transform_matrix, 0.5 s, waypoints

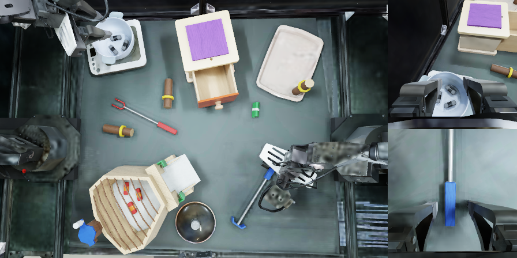R -57 -205 12, -22 15 -96, 54 84 1, 42. L 297 243 182, 30 -61 -74, -92 -38 -6, 33. Camera -1 5 702, 9 3 -100, 0 -100 -3
right matrix: -0.810 0.545 -0.218 -0.057 0.523 0.839 0.152 -0.205 0.265 0.010 -0.964 0.012; gripper: 0.042
left matrix: 0.243 -0.924 0.295 0.297 -0.697 -0.378 -0.610 0.243 0.675 -0.057 -0.735 0.182; gripper: 0.033

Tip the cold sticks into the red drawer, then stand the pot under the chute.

right matrix: -0.812 0.543 -0.214 -0.057 0.524 0.839 0.145 -0.206 0.259 0.005 -0.966 0.010
left matrix: 0.347 -0.879 0.327 0.342 -0.617 -0.477 -0.626 0.288 0.706 0.016 -0.708 0.165; gripper: 0.032
